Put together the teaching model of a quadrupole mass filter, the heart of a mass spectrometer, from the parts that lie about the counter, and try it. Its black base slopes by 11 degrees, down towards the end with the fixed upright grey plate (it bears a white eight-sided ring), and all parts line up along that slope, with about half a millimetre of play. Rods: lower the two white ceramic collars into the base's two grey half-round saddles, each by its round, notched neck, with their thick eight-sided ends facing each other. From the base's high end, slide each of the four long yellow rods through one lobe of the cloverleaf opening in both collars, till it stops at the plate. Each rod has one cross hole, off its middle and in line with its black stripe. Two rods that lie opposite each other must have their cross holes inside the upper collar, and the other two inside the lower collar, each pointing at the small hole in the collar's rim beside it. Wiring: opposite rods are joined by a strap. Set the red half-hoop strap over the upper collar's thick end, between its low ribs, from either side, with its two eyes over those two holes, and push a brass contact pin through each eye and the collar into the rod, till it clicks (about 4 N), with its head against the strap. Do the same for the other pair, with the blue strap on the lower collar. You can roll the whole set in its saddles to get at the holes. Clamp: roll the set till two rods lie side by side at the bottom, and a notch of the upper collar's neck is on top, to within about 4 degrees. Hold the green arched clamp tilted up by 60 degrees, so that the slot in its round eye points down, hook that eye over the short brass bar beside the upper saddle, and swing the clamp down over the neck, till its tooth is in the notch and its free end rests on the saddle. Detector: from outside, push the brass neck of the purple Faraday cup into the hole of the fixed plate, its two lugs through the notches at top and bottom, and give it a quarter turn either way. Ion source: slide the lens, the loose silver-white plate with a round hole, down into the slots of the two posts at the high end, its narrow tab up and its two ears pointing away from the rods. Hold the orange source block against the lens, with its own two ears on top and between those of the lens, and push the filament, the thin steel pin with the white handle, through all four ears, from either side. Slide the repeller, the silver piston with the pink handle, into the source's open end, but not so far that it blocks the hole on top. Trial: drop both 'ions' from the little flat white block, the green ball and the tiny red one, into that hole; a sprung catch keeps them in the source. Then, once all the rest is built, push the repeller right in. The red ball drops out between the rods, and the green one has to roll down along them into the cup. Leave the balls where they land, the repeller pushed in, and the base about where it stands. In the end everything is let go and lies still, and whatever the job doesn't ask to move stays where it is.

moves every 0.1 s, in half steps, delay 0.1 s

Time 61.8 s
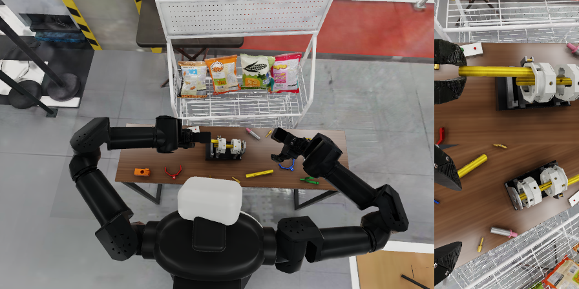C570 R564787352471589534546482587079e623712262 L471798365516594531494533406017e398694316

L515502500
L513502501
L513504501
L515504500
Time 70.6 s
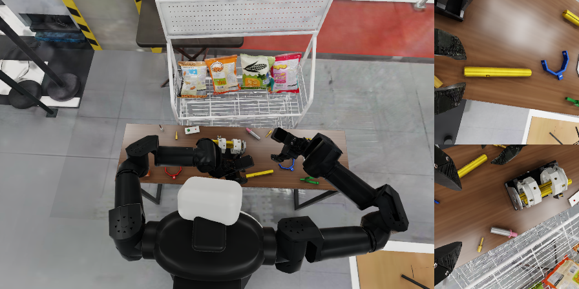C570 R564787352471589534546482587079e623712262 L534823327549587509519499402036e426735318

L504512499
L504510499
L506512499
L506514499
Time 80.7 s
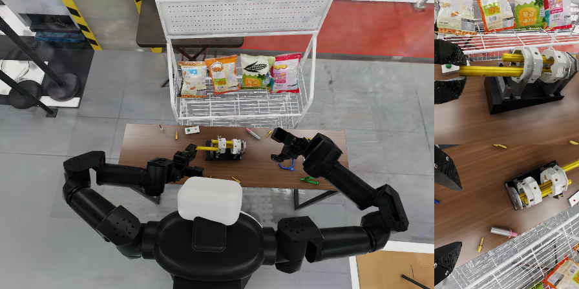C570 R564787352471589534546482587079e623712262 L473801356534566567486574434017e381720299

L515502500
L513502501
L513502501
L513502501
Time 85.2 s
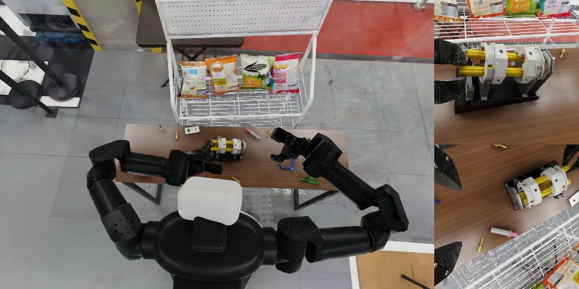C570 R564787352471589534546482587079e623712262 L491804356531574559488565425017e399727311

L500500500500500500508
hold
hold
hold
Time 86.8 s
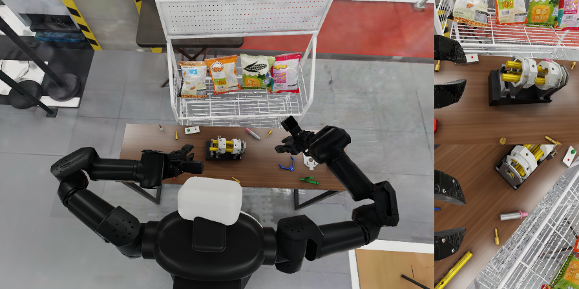C570 R570791357473591532576500565036e620718268 L470790349529576558499561420025e378714297

R515508509491524506500 L419494514493486496500
R510504506495514505500 L447496509495492497500
R510504508495514505500 L446498507495490497500
R512506507493520506500 L439498511493488496500
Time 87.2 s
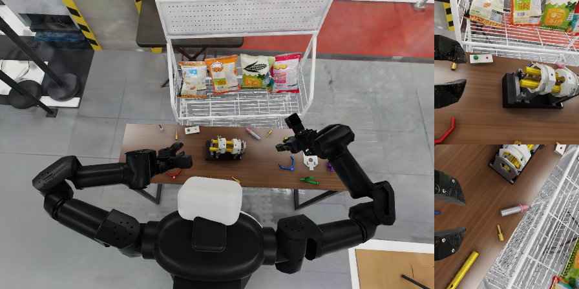C570 R572792358473591532583505555036e619720270 L458789351528578556506557418025e370709286

R515506509491524506500e496498509 L420498518493484496500
R512504505495516505500e501488506 L446500514495490497500
R515504509495516503500 L445502512495490497500
R514506507493520506500 L437500514492488494500
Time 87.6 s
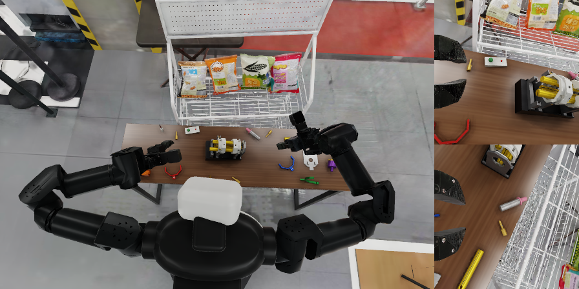C570 R574793359474591531590511543036e618720271 L447788353527579554514553416025e365706276

R513506509492522508500 L416500519493484496500
R510504506495514503500 L446500514495490497500
R507504504495514503500 L447500511495492497500
R508502506493520506500e501490504 L437500514495490495500
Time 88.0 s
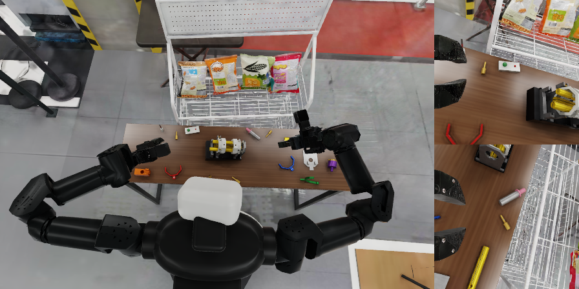C570 R576795360474592530594516530036e618721273 L436788356527581552522547415025e363704267

R515504511492524508500e501490506 L416500519493486498500
R516506506495516503500 L447500511496492499500
R514506507495518503500 L447496511498492499500
R510506508492524508500 L438496509495492495500
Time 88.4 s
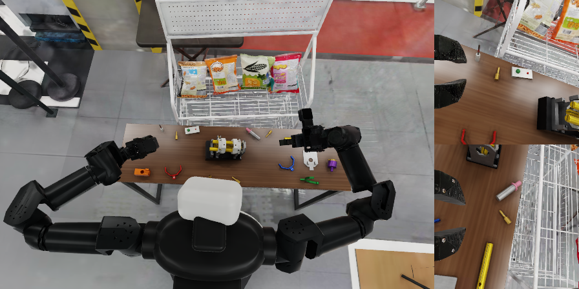C570 R578795361475592529596521518036e618721273 L425788358526582551528544415025e362703262

R512508507491522506500 L431496513498490499500
R514510507489526507500 L461496510
R515508511488532511500 L490498501
R521510511488534511500
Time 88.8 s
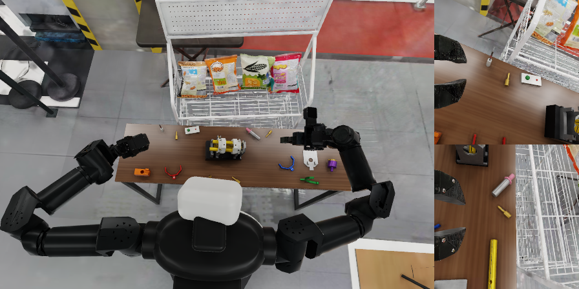C570 R580796362474593528596527499036e617722274 L416788360525583551532542415025e361702258

R519512512488534509500
R517516508486534510500
R517516508486536512500
R520514507486536510500
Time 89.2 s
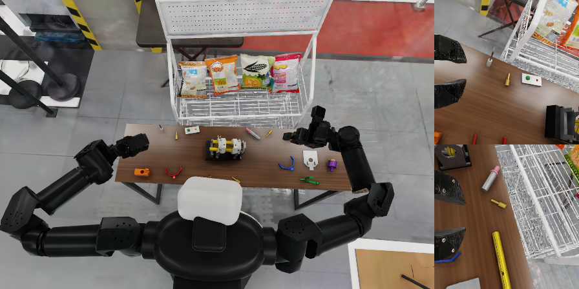C570 R583797365473593526590533473036e617723274 L416787360524583551532542415025e361702258

R520514505486534510500
R518514508488534509500
R517516508486536510500
R517516508486534512500
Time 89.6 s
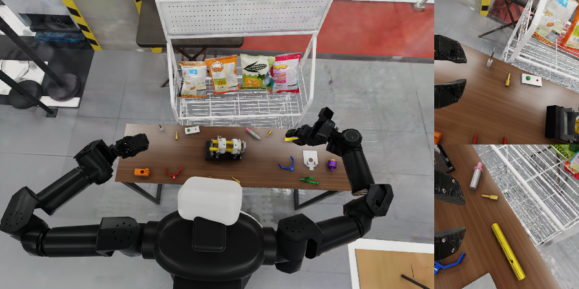C570 R586799367473593524578536449036e616724274 L416787360524583551532542415025e361702258

R515518509486534512500
R517518508486536510500
R514518507486534510500
R515516509488534509500
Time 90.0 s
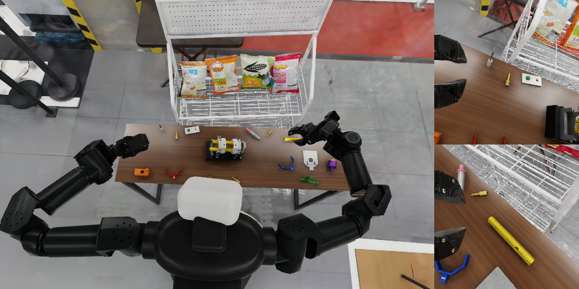C570 R589802369471593523559536428036e616726274 L416787360524583551532542415025e361702258

R513516511488534511500
R511518510486534512500e487528499
R511520510486534512500e485534500
R509522512488536511500
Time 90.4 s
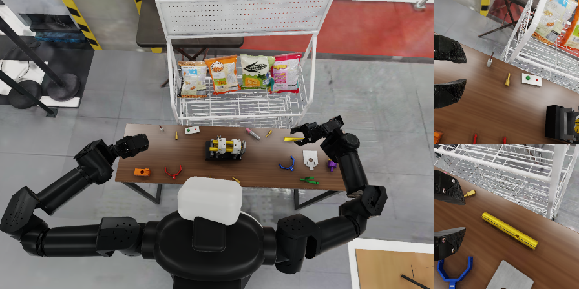C570 R592805371470593521537532413036e614729274 L416787360524583551532542415025e361702258

R511522512488536509500
R504526509486534512500
R501526510488530511500e477540506
R503518505491520506500e478540502
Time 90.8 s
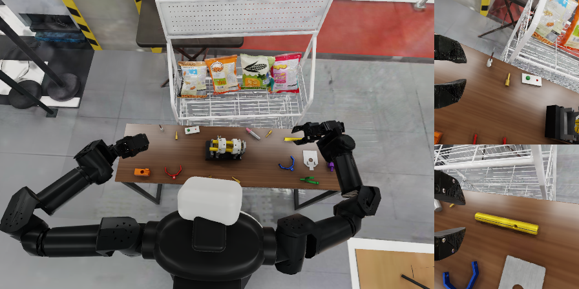C570 R593810373468592521513526404036e612734275 L416787360524583551532542415025e361702258

R499514504495514505500
R501512506499512502500
R497516503497510503500
R494516501497508503500e482526502
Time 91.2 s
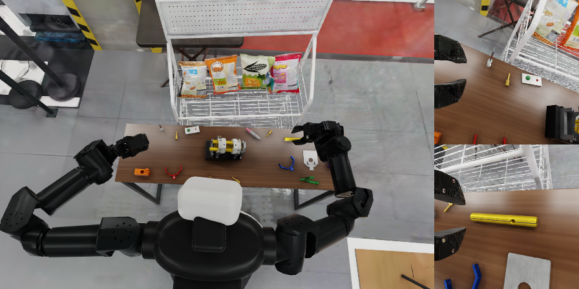C570 R593813374467592521502523403036e609739275 L416787360524583551532542415025e361702258

R495514503497506503500e480528503
R497514503497508505500
R500510502499508502500
R502506500
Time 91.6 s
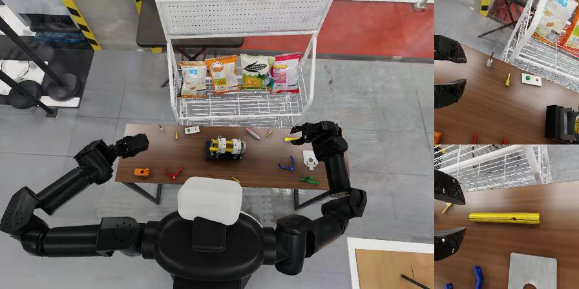C570 R592815375467592521497521402036e606742276 L416787360524583551532542415025e361702258

hold
hold
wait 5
R491516504
R483528506
